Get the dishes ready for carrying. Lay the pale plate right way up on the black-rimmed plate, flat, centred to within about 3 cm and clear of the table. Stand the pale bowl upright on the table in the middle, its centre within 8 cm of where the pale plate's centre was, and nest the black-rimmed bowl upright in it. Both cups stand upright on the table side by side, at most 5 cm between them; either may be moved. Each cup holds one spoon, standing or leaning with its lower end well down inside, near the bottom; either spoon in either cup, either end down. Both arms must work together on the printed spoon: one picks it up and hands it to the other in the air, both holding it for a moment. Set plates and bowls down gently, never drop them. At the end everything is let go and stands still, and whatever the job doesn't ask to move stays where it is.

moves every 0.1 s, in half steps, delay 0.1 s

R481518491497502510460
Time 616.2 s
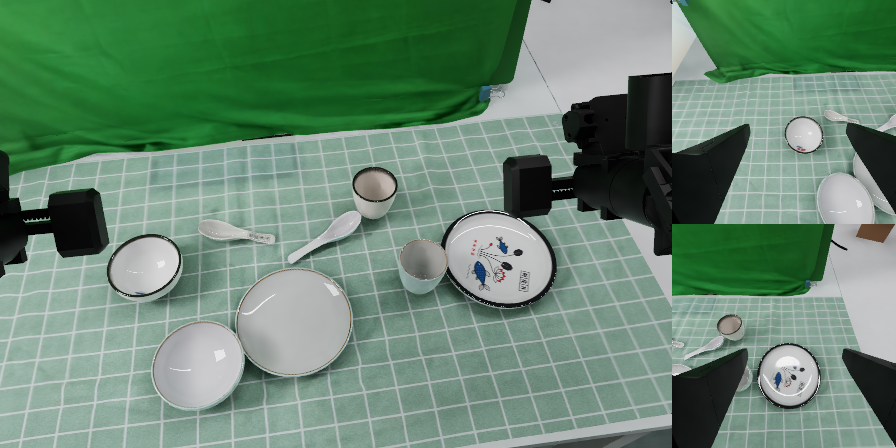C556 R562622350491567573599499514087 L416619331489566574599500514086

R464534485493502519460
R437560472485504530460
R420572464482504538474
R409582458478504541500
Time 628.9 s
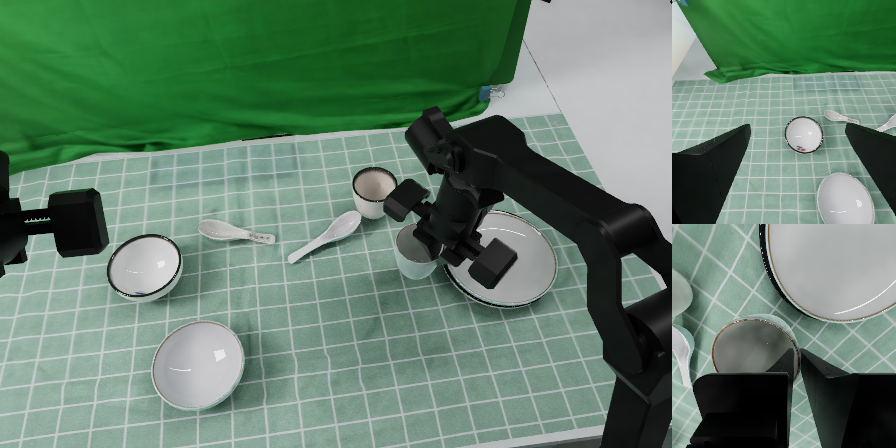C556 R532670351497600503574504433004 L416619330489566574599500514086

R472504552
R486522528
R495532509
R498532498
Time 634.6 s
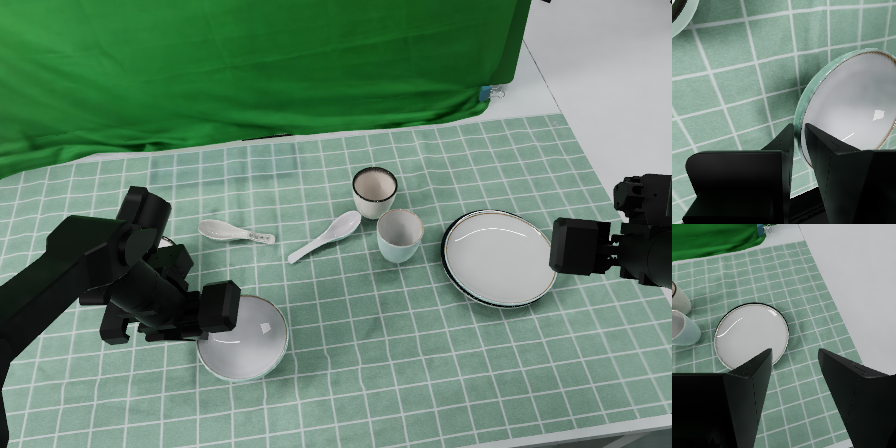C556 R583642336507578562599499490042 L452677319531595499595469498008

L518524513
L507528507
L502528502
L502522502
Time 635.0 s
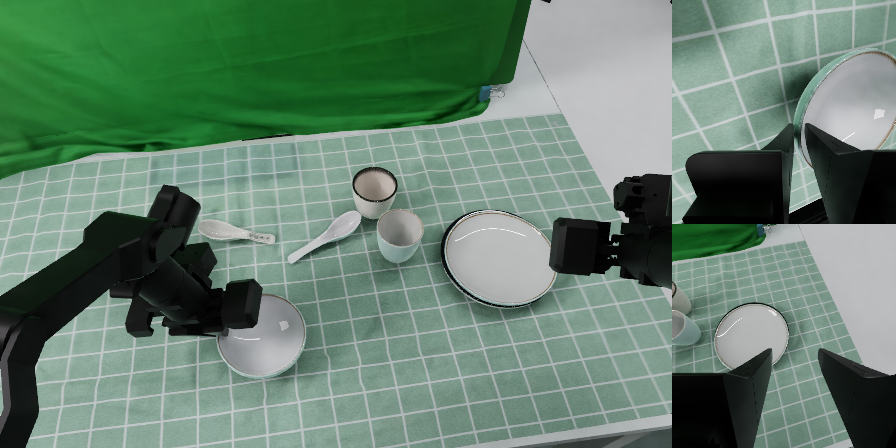C556 R583642336507578562599499490042 L456681321530595498595470496008

L500512500
L498506500
L500504500500500500517
L500504498500500500517
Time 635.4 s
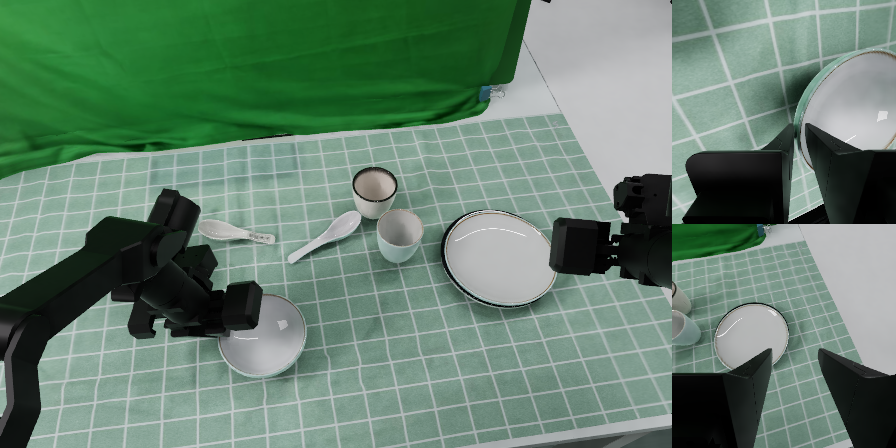C556 R583642336507578562599499490042 L456683322531595499595469496008

L500502498500500500515
hold
hold
hold
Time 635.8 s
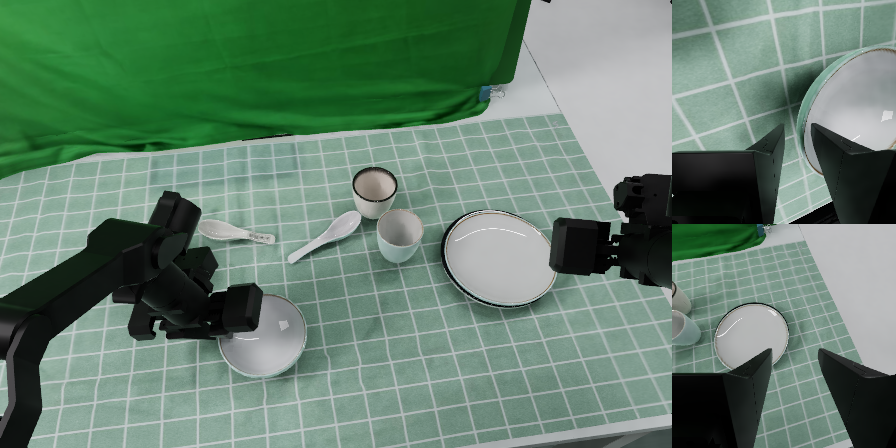C556 R583642336507578562599499490042 L456684321531595499595469496023

L494478499
L488458500
L478452515504506513510
L468460528507512523510
L452472551512522540505
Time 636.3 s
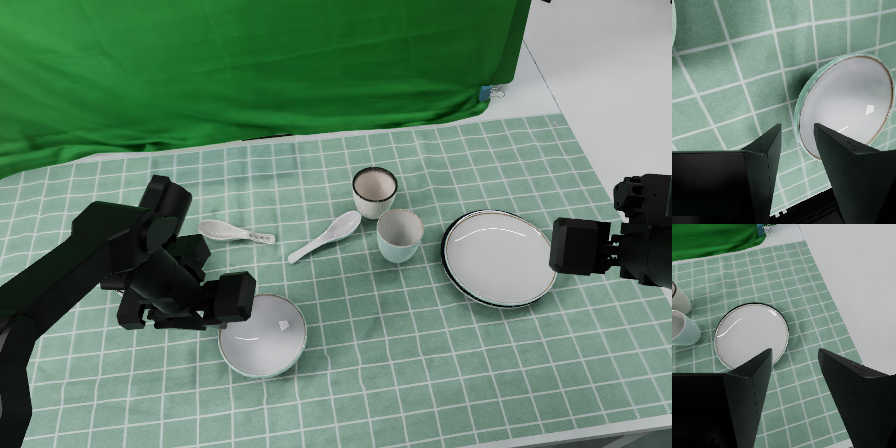C556 R583642336507578562599499490042 L452675324524597500597476491035

L440480566514528553500
L434484573513530559500
L434484573512530558500
L449488557507524546500
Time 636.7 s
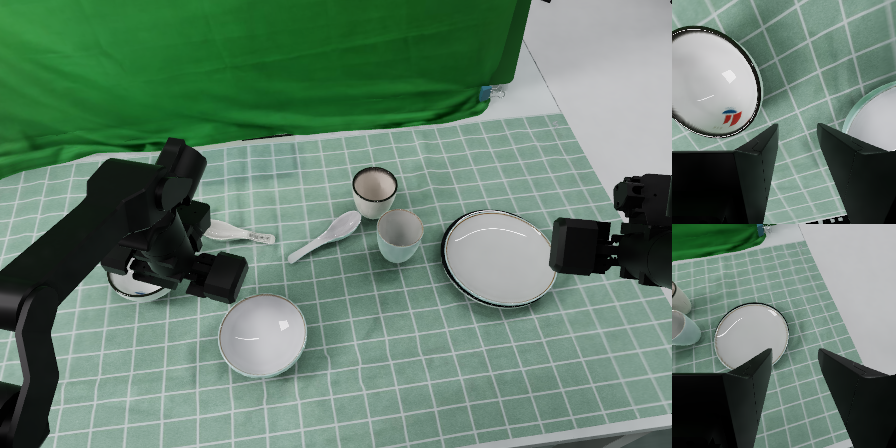C556 R583642336507578562599499490042 L440672338489599507595513470034

L464488541505516535500
L483496518502508516500
L495498505
hold
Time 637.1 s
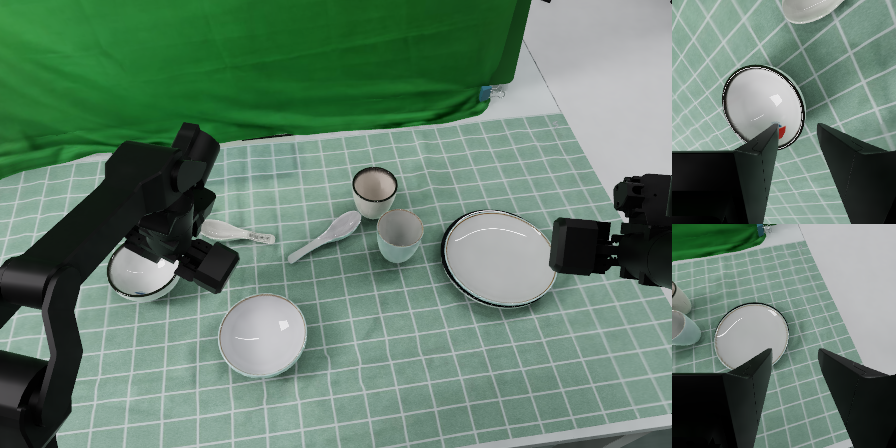C556 R583642336507578562599499490042 L435671343474596510589528463034

hold
hold
L500514502
L499532504502498500500
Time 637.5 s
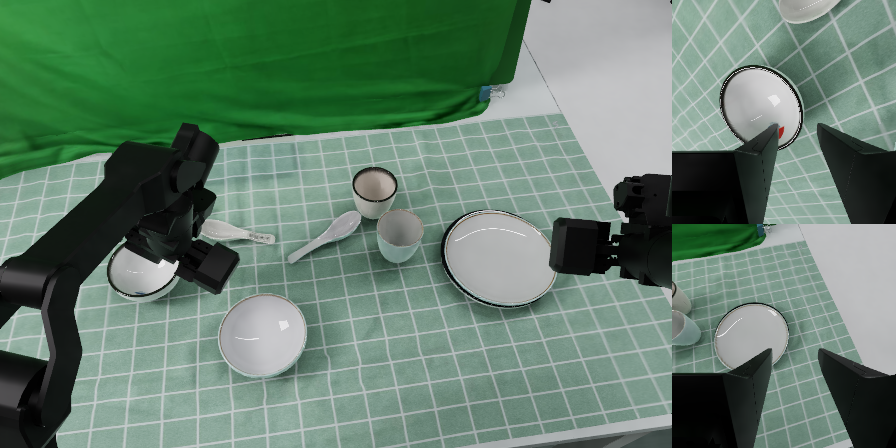C556 R583642336507578562599499490042 L435672343475596510589527463034

L499536504
L497532504
L496526501
L493526503
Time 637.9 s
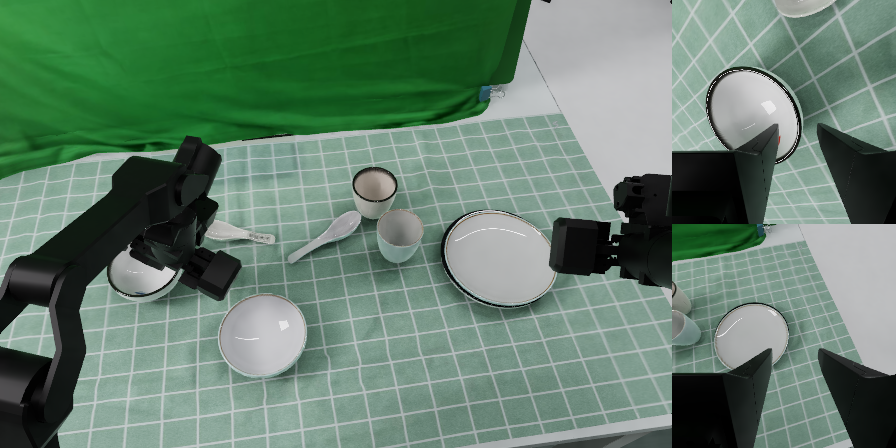C556 R583642336507578562599499490042 L435678344475596511589528464034

L496516501500500502465
L498506500500500502465
L500500500500500500481
L502500500498500500494
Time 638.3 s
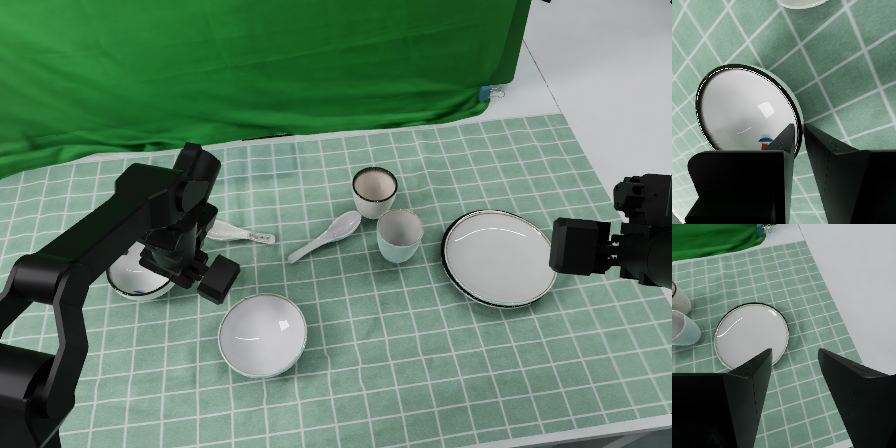C556 R583642336507578562599499490042 L434680344474596511589528464006

L500500500500500500494
L500500500500500500494
hold
hold
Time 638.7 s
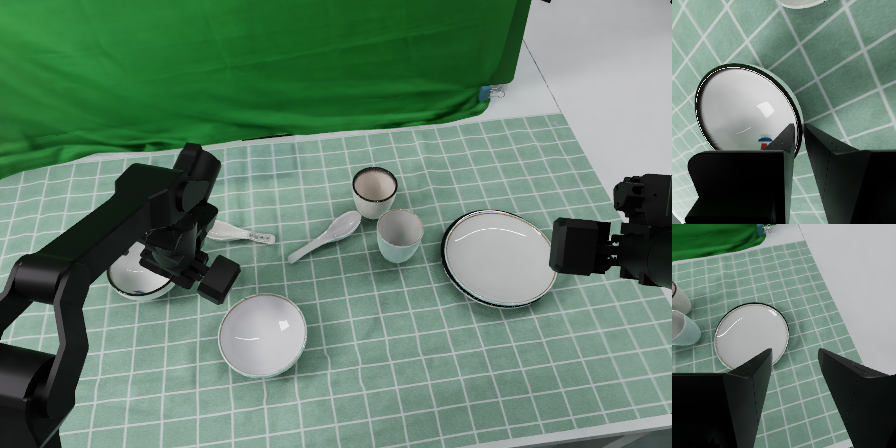C556 R583642336507578562599499490042 L434680344474596511589528464006

hold
hold
L505476497500502500494
L507450491500504500494
L537436471500516500494
